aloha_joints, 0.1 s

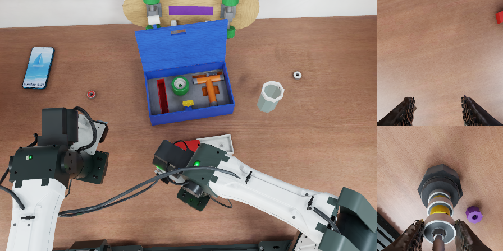R joints 58 94 70 -65 0 0, 158 0 108, 1 2 -100, 85 -53 0, 25. L joints 2 66 59 -70 4 15, 218 243 171, 24 -6 -97, -24 -97 0, 42. Camera 23 20 891, 37 0 -93, -3 -100 -1
[0.028, 1.144, 1.025, -1.218, 0.069, 0.257, 0.46, 1.007, 1.642, 1.227, -1.131, -0.003, -0.003, 0.28]

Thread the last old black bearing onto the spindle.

[0.028, 1.144, 1.025, -1.218, 0.069, 0.257, 0.46, 1.004, 1.663, 1.226, -1.130, -0.004, -0.005, 0.00]
